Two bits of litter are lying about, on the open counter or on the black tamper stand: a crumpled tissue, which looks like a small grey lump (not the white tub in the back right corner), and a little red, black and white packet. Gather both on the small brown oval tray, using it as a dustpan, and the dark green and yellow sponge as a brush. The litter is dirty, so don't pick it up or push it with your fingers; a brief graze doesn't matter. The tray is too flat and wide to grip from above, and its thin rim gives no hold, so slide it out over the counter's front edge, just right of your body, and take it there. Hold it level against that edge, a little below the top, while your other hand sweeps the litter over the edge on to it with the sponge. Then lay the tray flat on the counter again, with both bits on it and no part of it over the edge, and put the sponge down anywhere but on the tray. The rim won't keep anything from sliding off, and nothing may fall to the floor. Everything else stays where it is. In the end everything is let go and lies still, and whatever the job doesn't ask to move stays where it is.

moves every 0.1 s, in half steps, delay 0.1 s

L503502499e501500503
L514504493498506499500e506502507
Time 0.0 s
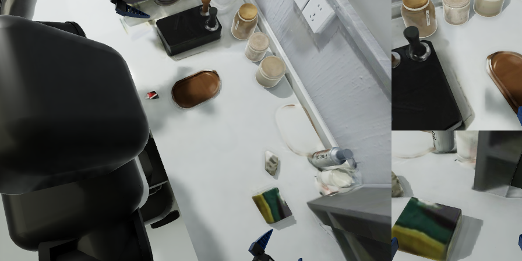C576 R561670210558557559571501429101e458648170 L461643388581558499500498400101e369634349

L528508486497514497500e512504517
L542512480498520495500e520506524
L553516471496524494500e523506530
L560520464494528493500e530506536
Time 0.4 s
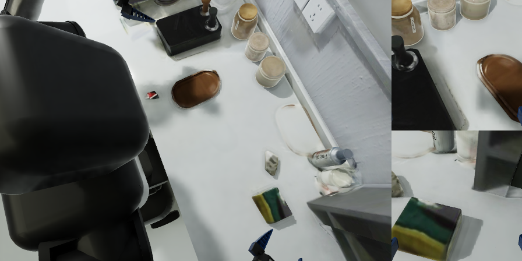C576 R561670210558557559571501429101e458648170 L468646384582556489489497401101e372635352

L566524457494530493500e536506541
L568528452496534494500e541504545
L569532446497536497500e546500549
L566536442497536497500e548496548
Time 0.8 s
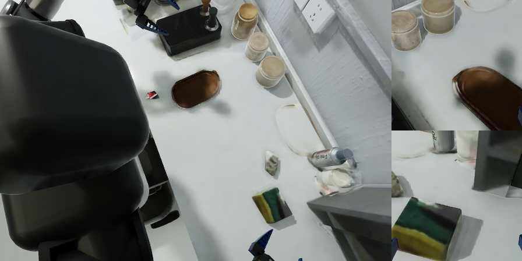C576 R561670210558557559571501429101e458648170 L481651375579552469466495406101e379636361

L561540438499538497500e551494547
L554548439500536500500e554490546
L546552442501536503500e554486546
L535558448505534504500e554482545
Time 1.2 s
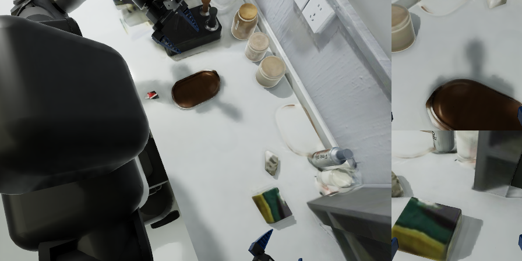C576 R561670210558557559571501429101e458648170 L493660363569551449442496418101e389634370

L527562455506532505500e551478538
L516566465507528508500e550474536
L506568477511526509500e545472532
L497568488514524508500e540470527
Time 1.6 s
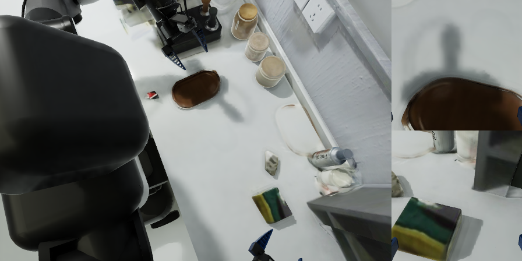C576 R561670210558557559571501429101e458648170 L497674355554557438425498433101e399629378

L489566499514520508500e535470525
L482564510514518508500e532470521
L478558519516516509500e529470518
L477552527516512509500e524470515
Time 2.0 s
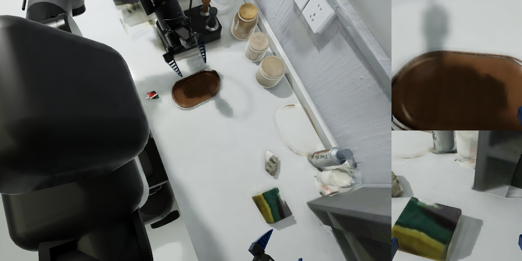C576 R561670210558557559571501429101e458648170 L495688355540567437416500445101e406623383

L478544529514510508500e518474513
L478536529512508508500e516478509
L481526527511506505500e510480507
L486520522507504503500e506484505
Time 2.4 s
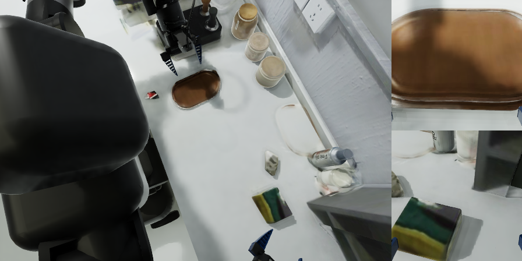C576 R561670210558557559571501429101e458648170 L490696361532574441412500452101e410618385

L492512514e503492503
L498504505e500496500
hold
hold
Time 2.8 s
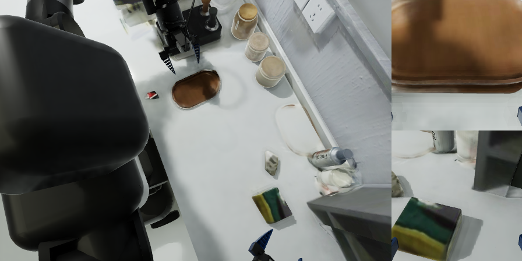C576 R561670210558557559571501429101e459648170 L488698363530576443412500453101e411617386

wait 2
R500506509488490501500
R502510521479478503500
R503510528474474504500
R502510525472474503500e549450461
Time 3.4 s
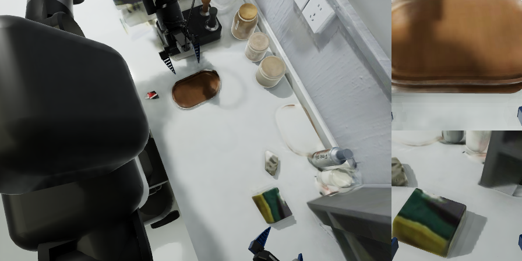C576 R561672212551563558577496437101e463645167 L488698363531576443412500453101e411617386

R502510525474474504500e550442459
R499514522473474505500
R500514524473474505500
R504510526472474503500
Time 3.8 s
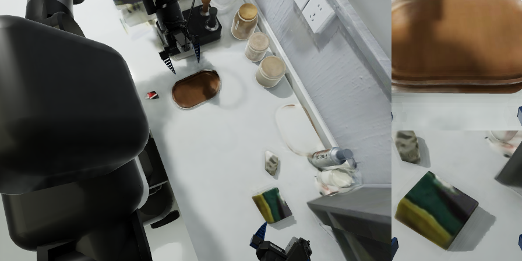C576 R561674217539576553588488454101e474635161 L488698363531576443412500453101e411617386

R504510524472474503500e563438483
R503510523474474504500e566428486
R501512522473474505500
R503510523474474504500
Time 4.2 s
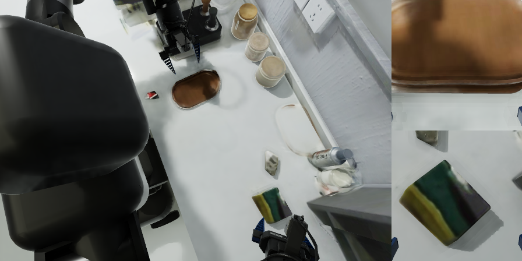C576 R561677222527586543595483474101e487624159 L488698363531576443412500453101e411617386

R504508524472474503500 L502506501502500501494
R504508524472474503500e570444521 L502512501502500501493
R508506526475474502500e567446526 L503516499500500500490
R506506520475476502500 L504516500500500500493
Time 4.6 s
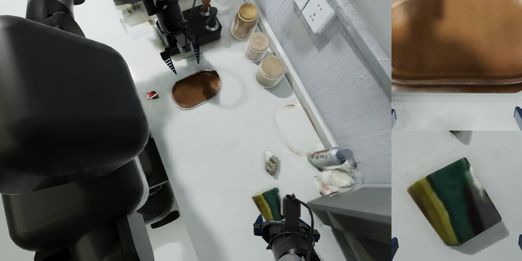C576 R561680226517594530599483496101e500616163 L489700363530576443412500453094e412617386

R504502515484484501500 L504510502
R505502518488486501500 L502508501500502500492
R504506515484484501500e539482531 L502512501500502500493
R504504520484484501500e540474529 L501512498
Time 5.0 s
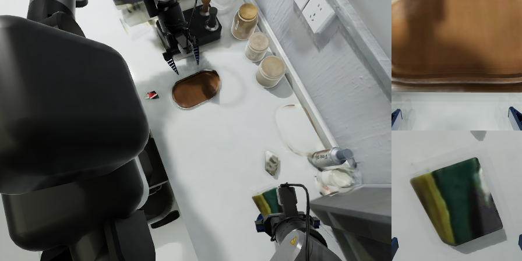C576 R561681229512597519598486511101e508614169 L489702364531576443412500453085e413619386

R507500514484484501500 L500510500500500500493
R505502513486486502500 L500512500500502500493
R503504517488486501500 L502512501
R502504514489488499500e524480524 L501510498
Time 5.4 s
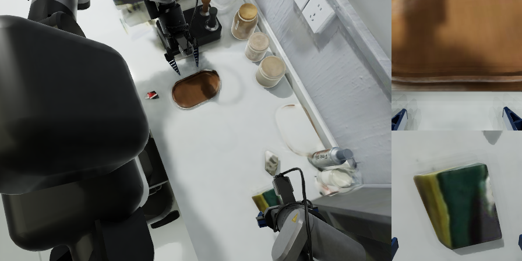C576 R562682232509599509597489523101e515612175 L490704364530576443411500453077e414621385

R503502512489490499500e523472522 L500508500
R506500507488490501500 L498508499
R505500509490490502500 L498506499
R502502510493492501500 L498506499
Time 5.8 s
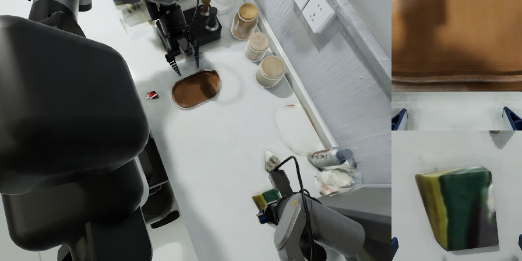C576 R562683234507600502595492531101e519610180 L490705363530576443411500454077e414622385

R501502507494494499500e515478516 L497506501
R501502507493494501500e515470516 L498506499
R504498502494494499500 L498504499
R505498504494494499500 L498504499
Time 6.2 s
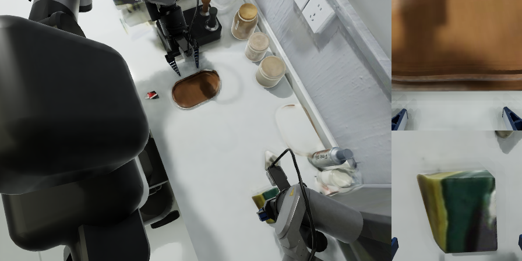C576 R562684235507600497593495536101e522607184 L490706363530576443411500454077e415622385

R501502507493494501500 L500504500
R502502510493494501500e513478519 L500506500
R503502508494492499500e513472519 L500506500
R505498502492494498500 L497506501
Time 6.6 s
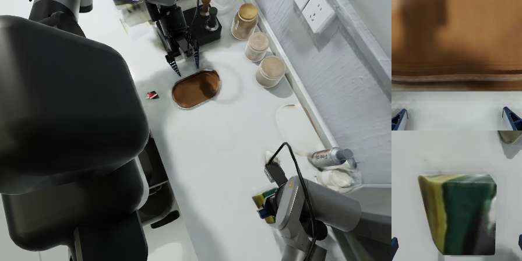C576 R562684236506600493591497540101e524606187 L490706363530576443411500454077e415623385

R505500504493494501500 L496506500
R501502507493492501500 L497508501
R502502505494494499500e510476518 L497508501
R500502504e506474511 L496508500
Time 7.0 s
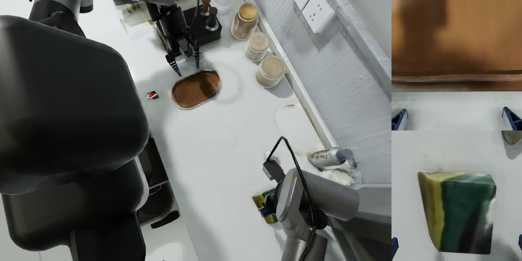C576 R562685237506599488589500545101e526604190 L490706363530576443411500454077e415623385

R505496498 L496508500
R504496500 L496508500
L496508500
L496508500
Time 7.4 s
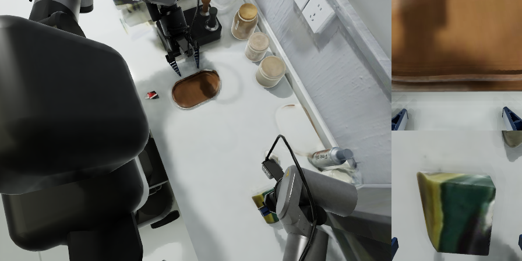C576 R563685238507599487589500546101e527602192 L490706363530576443411500454077e415623385

L496508500
L496508500
L496508500
L496508500
L496508500
L496508500
L496508500
L496508500
R499512497 L496502498
R501522494 L496496498
R501528489 L499496493
R501528489e501490503 L505496489
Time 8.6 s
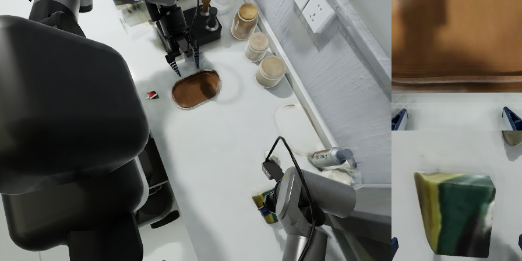C576 R563687237507599488589499545101e526602192 L490706363530576443411500454077e415623385

R500528491e502486505 L507498484
R505522489 L509500480
R502522495 L511500476
R500524496 L512502473498500499500
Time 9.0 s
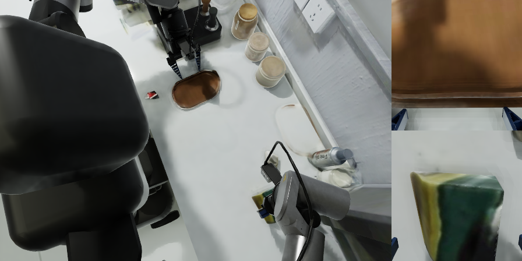C576 R564692235507599488589499545101e527601192 L492705360530576443411500454077e415622385

R497520497 L510502478
R497520497e503494508 L510502478498504499500
R499522497e505494509 L513500475496506498500
R502516496 L512502479
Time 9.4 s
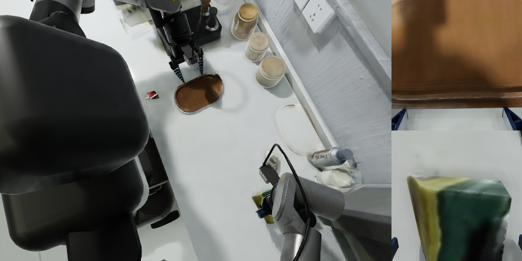C576 R563696235507599488589500545101e527602193 L495705355530575441411500455077e417624384

R500516500 L510502483498504499500
R499520502 L512502479498506499500
R498520499 L509502480498506499500
R498520499 L511502481500506500500
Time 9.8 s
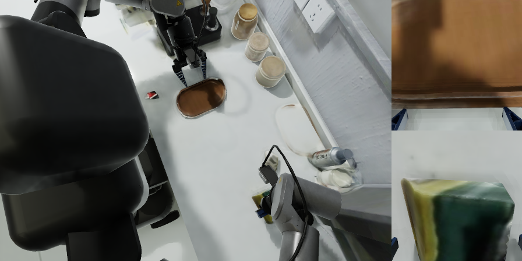C576 R564699235507599488589499545101e527603194 L497705351529574439409501457077e419626384

R498524499 L513502477499508502500
R496520500 L510502478497508501500
R496520498 L511502481498506499500
R498524499 L512502479498506499500
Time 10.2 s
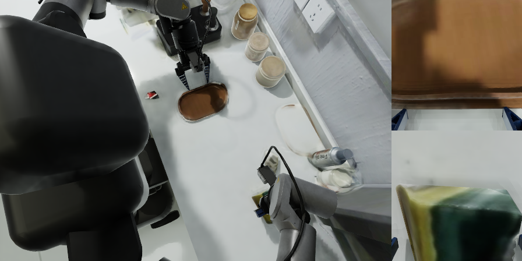C576 R564703235507599488589499545101e527604194 L500705347526573437408500462077e423628383

R496522498e503502508 L509502480498506499500
R496512500499500502460e504496506 L509502480498506499500
R499500502500500500460 L509502476498508499500
R501498503500500500460 L507502479498508499500
